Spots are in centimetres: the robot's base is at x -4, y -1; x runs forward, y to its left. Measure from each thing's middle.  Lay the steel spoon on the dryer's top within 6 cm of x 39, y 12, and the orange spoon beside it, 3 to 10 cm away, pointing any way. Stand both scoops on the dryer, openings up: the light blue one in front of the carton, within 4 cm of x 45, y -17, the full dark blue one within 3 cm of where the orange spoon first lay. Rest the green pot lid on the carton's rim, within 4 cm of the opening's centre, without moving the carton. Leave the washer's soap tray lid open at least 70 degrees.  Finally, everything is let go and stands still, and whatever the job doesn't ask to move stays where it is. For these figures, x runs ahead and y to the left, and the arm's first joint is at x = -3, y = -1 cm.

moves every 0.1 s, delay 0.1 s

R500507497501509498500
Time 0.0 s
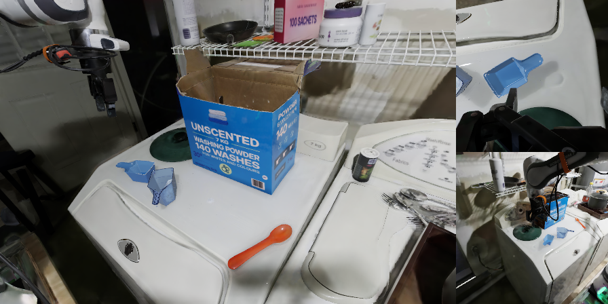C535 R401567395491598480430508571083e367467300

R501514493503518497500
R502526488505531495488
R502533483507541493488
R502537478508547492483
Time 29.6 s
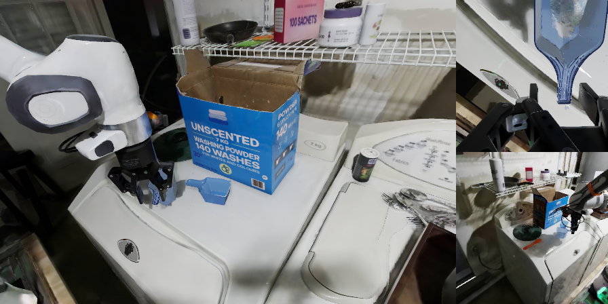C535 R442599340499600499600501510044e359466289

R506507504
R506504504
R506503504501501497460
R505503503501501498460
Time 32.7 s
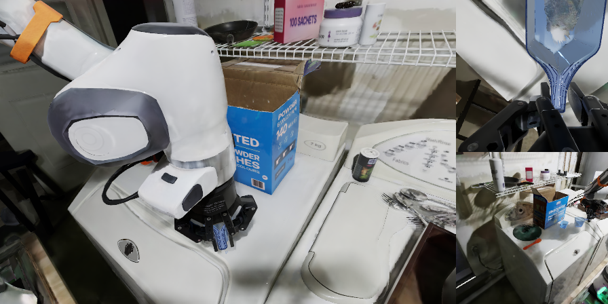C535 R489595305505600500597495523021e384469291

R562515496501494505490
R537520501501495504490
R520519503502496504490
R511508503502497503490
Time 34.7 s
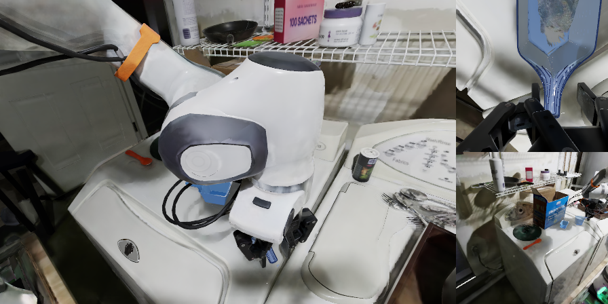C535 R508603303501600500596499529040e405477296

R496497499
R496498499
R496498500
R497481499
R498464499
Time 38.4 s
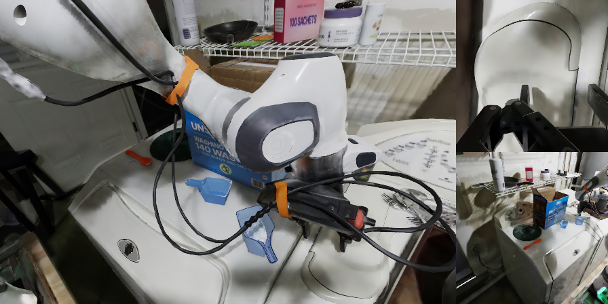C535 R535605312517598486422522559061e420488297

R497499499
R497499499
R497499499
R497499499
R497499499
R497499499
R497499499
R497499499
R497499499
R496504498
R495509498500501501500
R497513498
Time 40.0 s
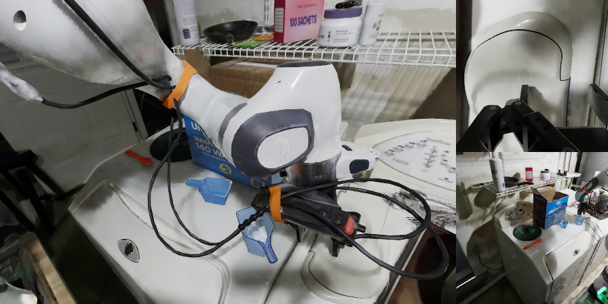C535 R532608311515598486422520560061e420488297

R509514499
R511515499
R512515498
R514514496
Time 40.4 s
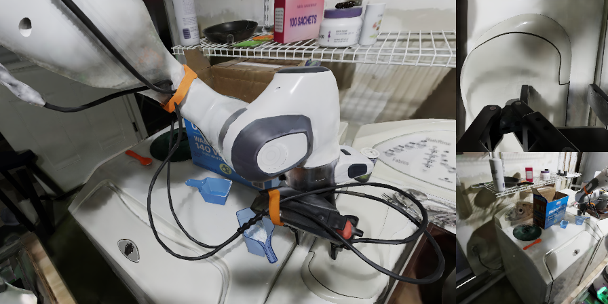C535 R531610311514598486422520560061e420489297

R517512495
R519511494
R521511493
R523511493
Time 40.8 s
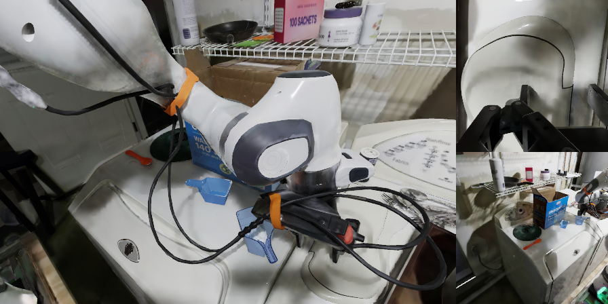C535 R532611310515598486423520560061e421489297

R524511493
R523509493
R522506494
R520500496
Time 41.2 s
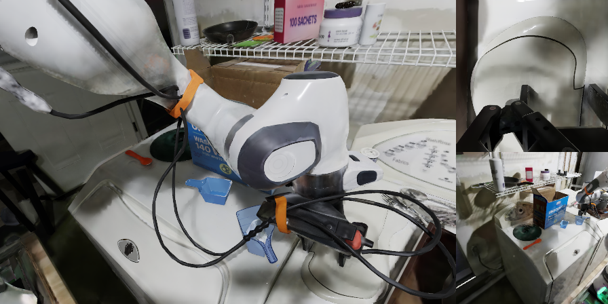C535 R534611308515598486424521561061e422490297

R517493497
R518484497
R519475496
R522467494
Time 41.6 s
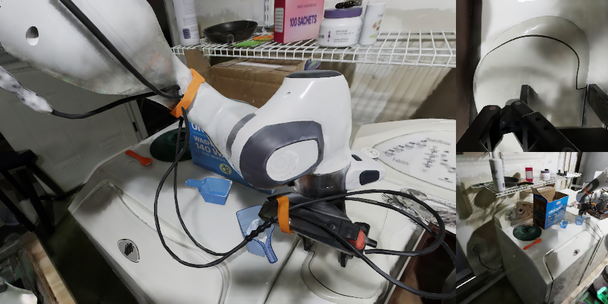C535 R535610308515598485423521561061e422490296

R524462492
R528460488502498498500
R532462486502498498500
R536465482500498496500
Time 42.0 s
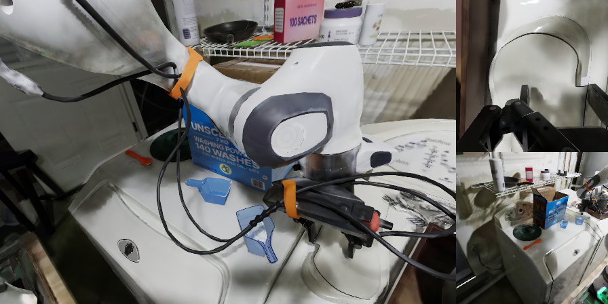C535 R536600307515598485423521560061e420488296

R538469479499499494500
R540475477497499493500
R540481475495498493500
R540486475494498493500
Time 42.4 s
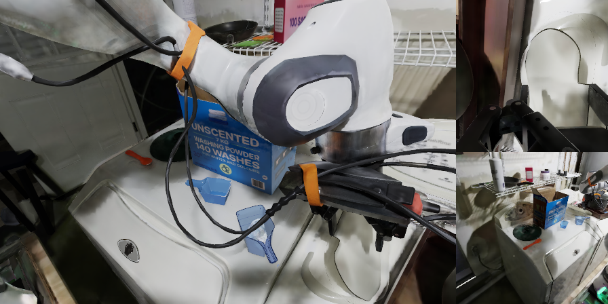C535 R543590302520597483425526560061e419487295

R540491477494498493500
R540497479495498494500
R541501481496498494500
R537504486498498496500
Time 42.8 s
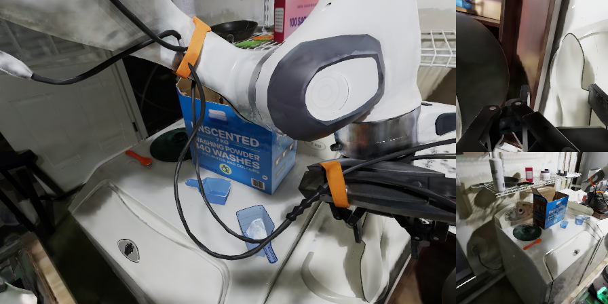C535 R550585295525594478426533559061e420488294

R533506489499498497500
R519499500499498498500
R507491509500497498500
R499477514500497499500
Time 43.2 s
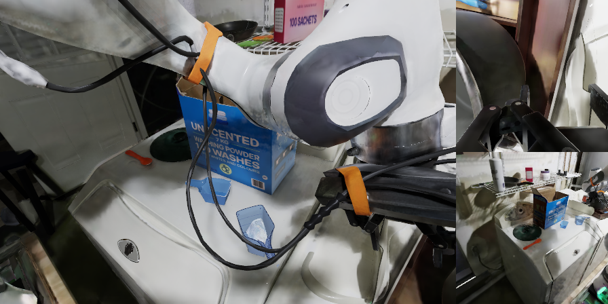C535 R554584292527594477427535559061e422490294

R494465516
R493470512
R492481507
R494494504
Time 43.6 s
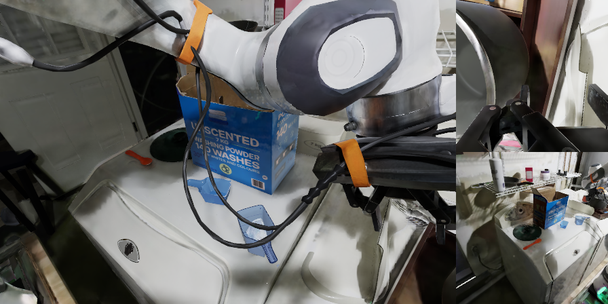C535 R554576296529593477427537558061e419488295

R495503503
R497506503
R498505503
R499503503
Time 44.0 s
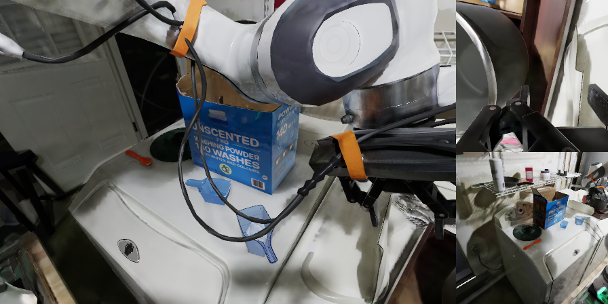C535 R553575296529593477427537558061e418486295

R500501503
R501501502
R501501502
R502500501
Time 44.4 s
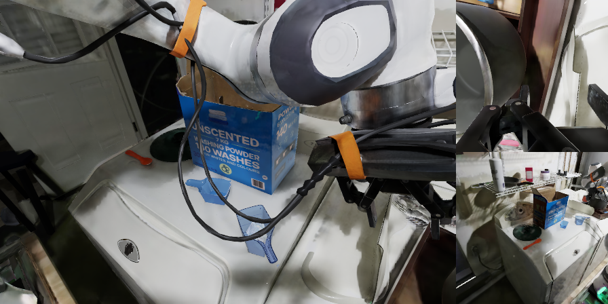C535 R552575296528593477426536557061e418486295

R502500501
R502500500
R502500500
R502500500
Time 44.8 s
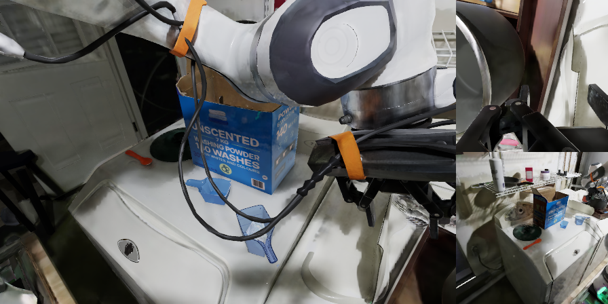C535 R552575297528593478426536557061e418486295

R502500500
R502500500
R502500500
R502500500
R502500500
R502500499
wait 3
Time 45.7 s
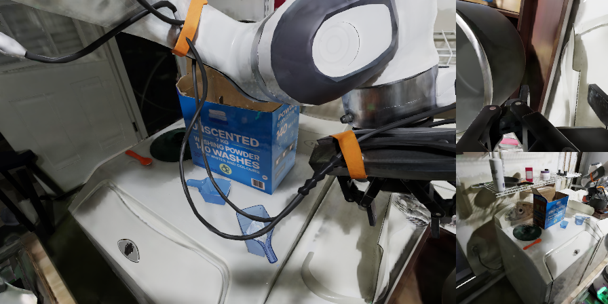C535 R553575297528593478426536557061e418487295

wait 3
R485498509
R471497518
R446493533
R423489544
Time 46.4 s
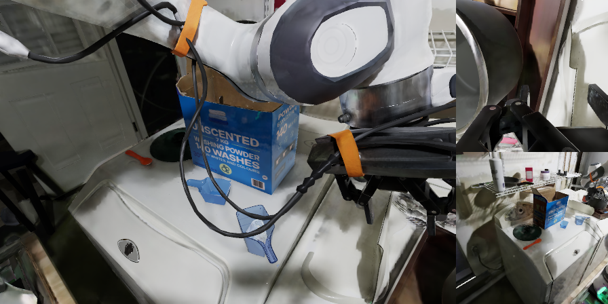C535 R551576299528594478425535556061e417486296

R408481551
R401476552
R400471552502501502500
R401468551504500506500
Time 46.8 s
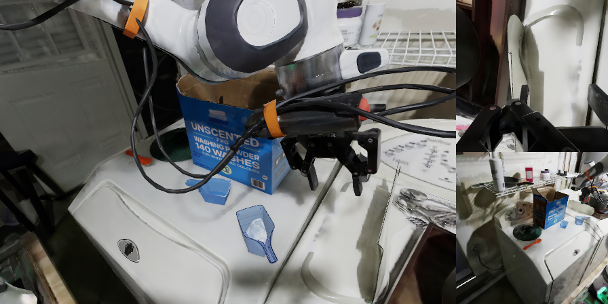C535 R532571317526594479425533557061e404477298

R407464551507500509492
R413461553508501511492
R422461557509500512489
R430461561509500512500
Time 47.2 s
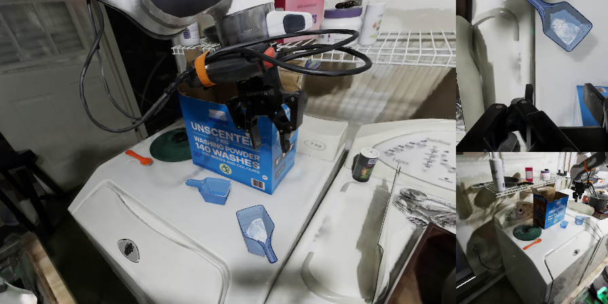C535 R508560335516598487421521558053e389471298

R444462568509499512493
R456462574508499511500
R472465580507500510500
R484468585505501509500
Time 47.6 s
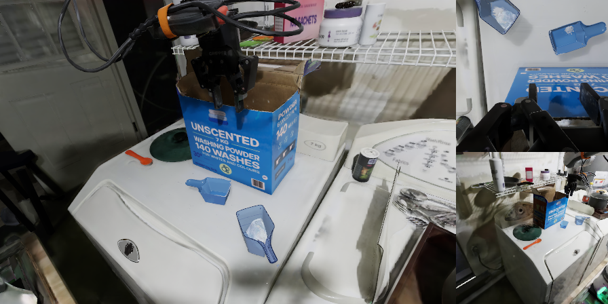C535 R490548357504600497418505557046e384469300

R499481590504502509500
R510492594504503508500
R518511581502503506500
R521525567501504504500
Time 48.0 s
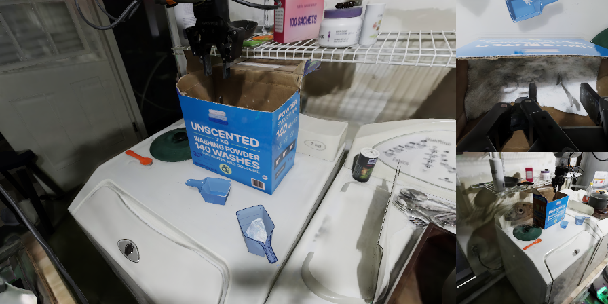C535 R486540383496600503417495555046e393473307

R518523541499504502500
R514514521499504501500
R510503507498504500500
R506496500498504499500
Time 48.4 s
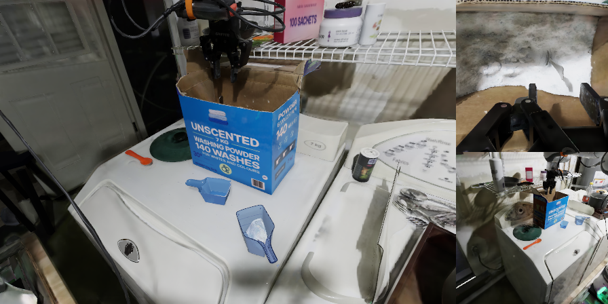C535 R490547397492600505417491555046e403481315

R503494498498504498500
R502496498498503498500
R502499497498503498500
R501501497
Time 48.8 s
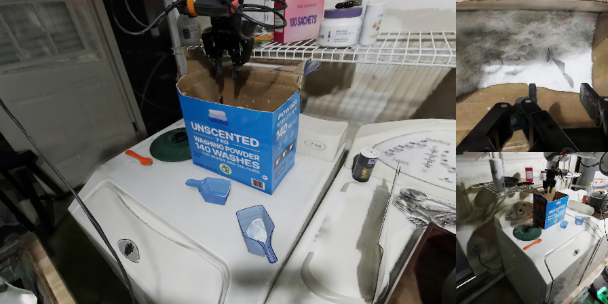C535 R491546397492600505418491557046e404482316

R500502498
R500502499
hold
hold
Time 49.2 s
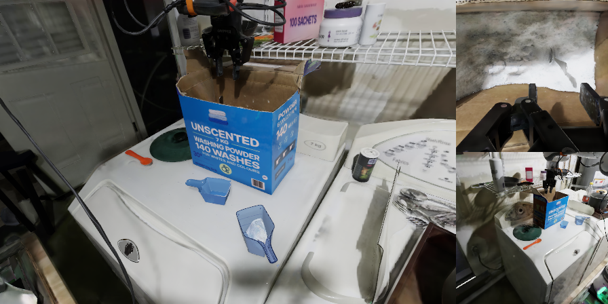C535 R491546397494600504419493558046e404482316

hold
hold
hold
hold
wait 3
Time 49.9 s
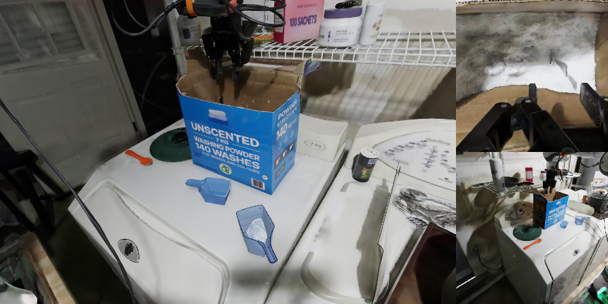C535 R491546397493600503419493558046e404482316

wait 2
R488513505500498500500
R477528510500496500500
R477546510500497500500
R481557506
R488550500
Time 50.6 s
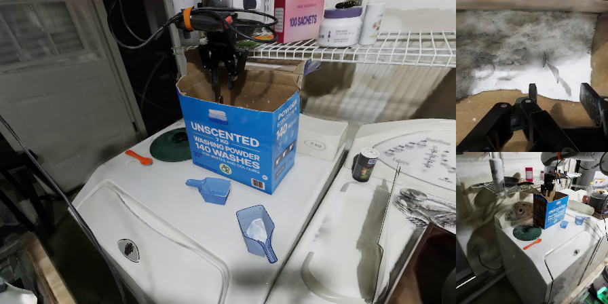C535 R487555400492600503417492556046e403481316

R494539496
R498520495
R500507496
R502499496
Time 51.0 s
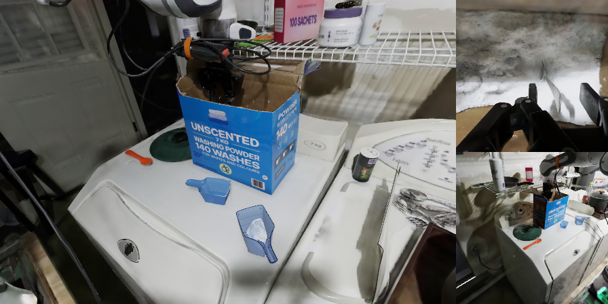C535 R484568401492600502417492555046e403481317

R502496497
R502496496501501498460
R502496496501501498460
R501497496501500499460
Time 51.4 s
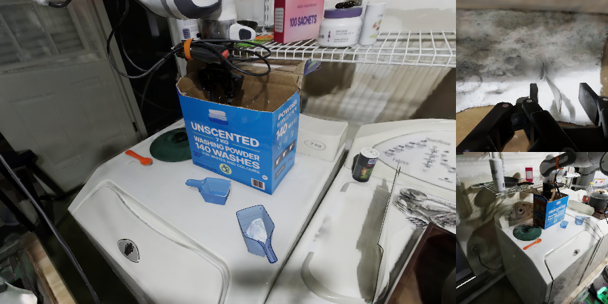C535 R484568401492600503417492555039e403481316

R500498496500500499466
R500499498500500500475
R500501500500500500484
R500501501500500500493
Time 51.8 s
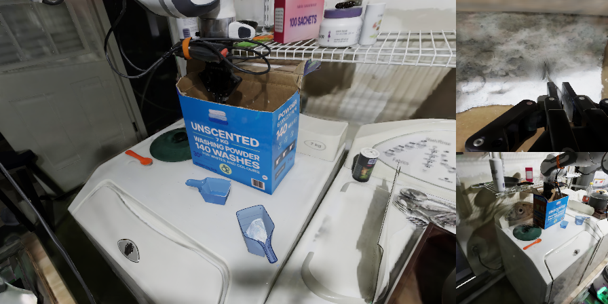C535 R484567400493600503417493556005e402480316

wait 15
R501487500
R501473500
R499454497502500499497
R496437494503500498497
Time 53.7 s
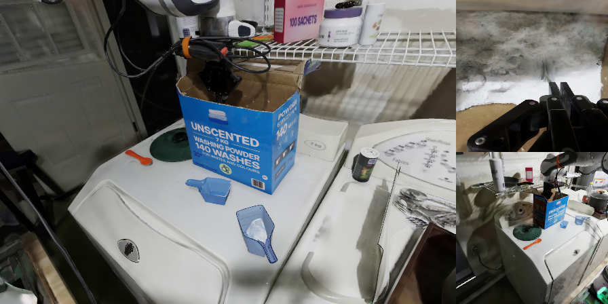C535 R485565400494600504417493556003e401480315

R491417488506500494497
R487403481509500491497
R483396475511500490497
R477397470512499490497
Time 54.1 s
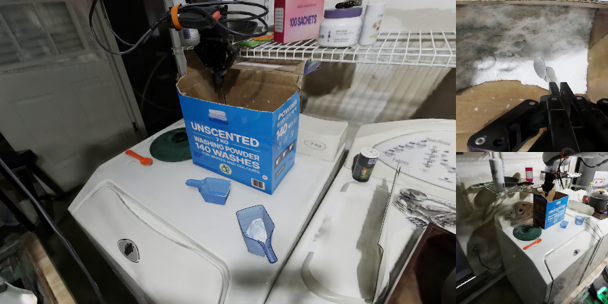C535 R485545400503599511418496557002e394475311

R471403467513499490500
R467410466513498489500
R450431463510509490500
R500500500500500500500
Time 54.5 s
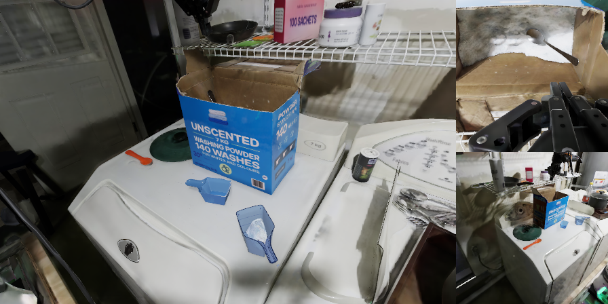C535 R480515392515596523418499558000e379469301

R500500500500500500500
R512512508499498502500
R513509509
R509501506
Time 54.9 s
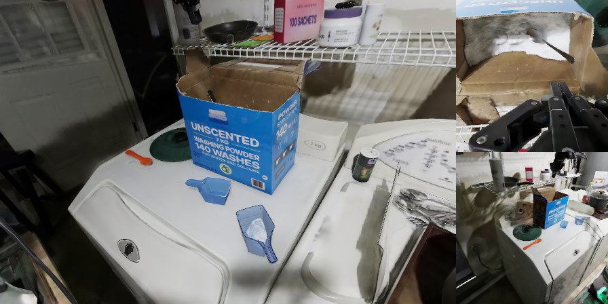C535 R478512390518595524420500560000e373467298

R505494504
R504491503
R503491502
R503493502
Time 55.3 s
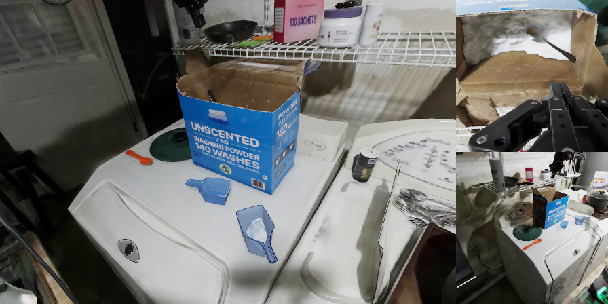C535 R479513391518595525420499560000e375467298

R501497501
hold
R498502500
R497501499
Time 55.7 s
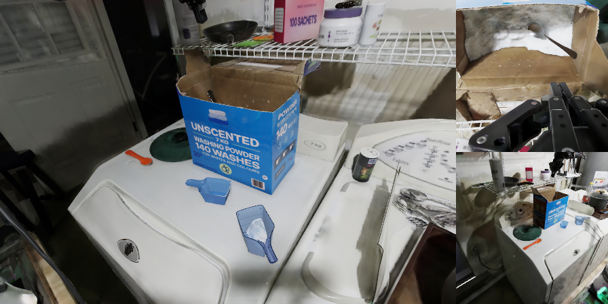C535 R480511391518595525419500559000e376468299

R498500499
R498500499
hold
hold
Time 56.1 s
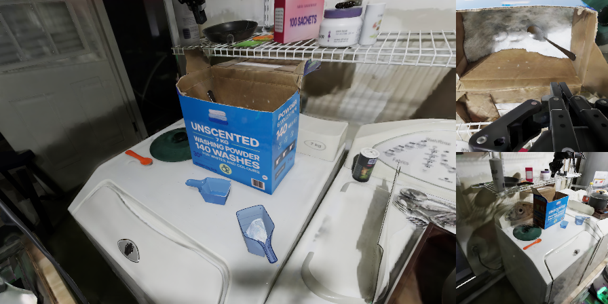C535 R480512391517596524419499559000e376468299

hold
R500511503500491498514
R500523506500482496500
R501543513501468493510
R502559519503458491500
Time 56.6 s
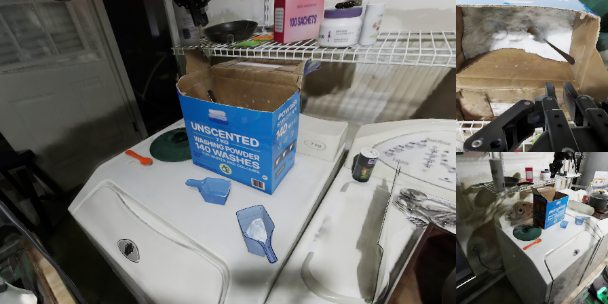C535 R479514392516596525413502549013e377468300

R503570522503451489506
R504575522503448488508
R504574522504447487514
R504572522504447487507
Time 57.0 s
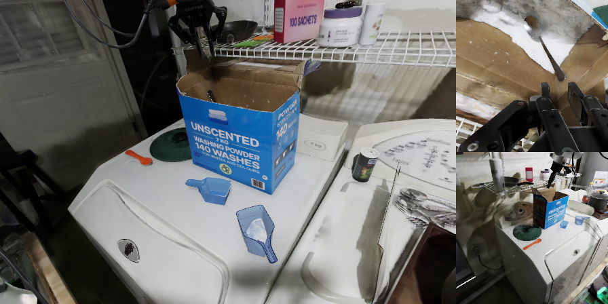C535 R480533398509594532400509501021e380469301

R504563521504459489508
R504556520504471491500
R503548520503484494500
R503544520503492495500
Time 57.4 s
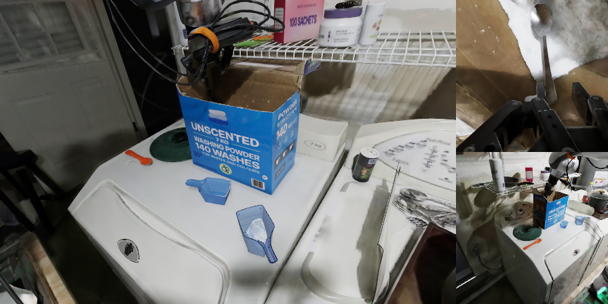C535 R481553404502593536410517460030e387471305

R502529515503497497500
R501517509503500497500
R501506504502501498500
R500501502502502497500
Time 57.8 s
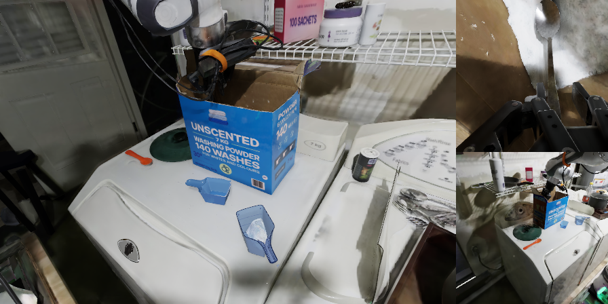C535 R481562407501593536413518455030e391473309

R500499502502502497500
R500499501502502497500
hold
R498501497
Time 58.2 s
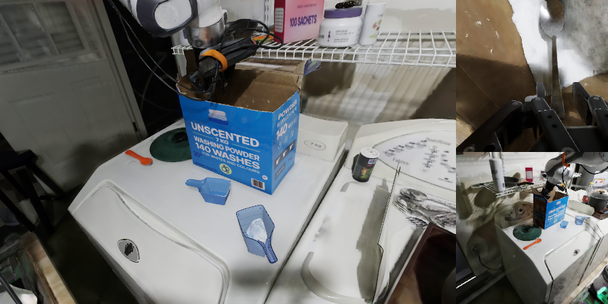C535 R482562409503593537413521455030e391473309

R498500496
R498499496
R498498498
R498498499
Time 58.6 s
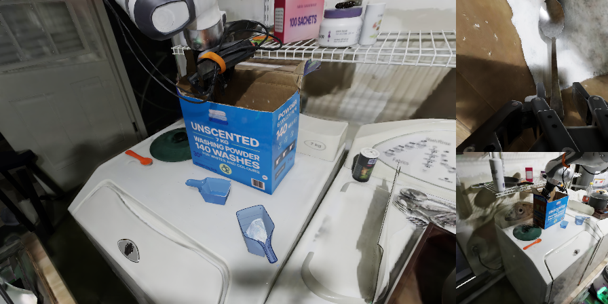C535 R481562408504592538413522456030e390473308

hold
hold
hold
hold
